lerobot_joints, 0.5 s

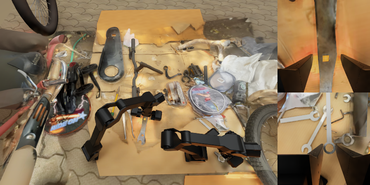R joints -96 40 38 -73 -16 -38, 34 -408 96, 25 -28 -93, -82 -57 -5, 18. L joints -53 118 84 -58 -1 -44, 223 -20 11, -1 3 -100, -17 -98 -2, 51. Camera -140 36 896, 53 -1 -85, 1 -100 2
{"right_j1.pos": -95.7, "right_j2.pos": 39.6, "right_j3.pos": 37.9, "right_j4.pos": -73.1, "right_j5.pos": -16.0, "right_j6.pos": -37.9, "right_grip.pos": 21, "left_j1.pos": -53.4, "left_j2.pos": 117.7, "left_j3.pos": 84.1, "left_j4.pos": -57.6, "left_j5.pos": -0.6, "left_j6.pos": -43.6, "left_grip.pos": 59}

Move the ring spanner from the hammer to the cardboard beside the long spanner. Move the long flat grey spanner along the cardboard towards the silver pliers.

{"right_j1.pos": -23.0, "right_j2.pos": 31.5, "right_j3.pos": 29.3, "right_j4.pos": -59.9, "right_j5.pos": -6.9, "right_j6.pos": -4.0, "right_grip.pos": 0, "left_j1.pos": -53.3, "left_j2.pos": 112.2, "left_j3.pos": 85.8, "left_j4.pos": -64.2, "left_j5.pos": -0.8, "left_j6.pos": -43.8, "left_grip.pos": 63}
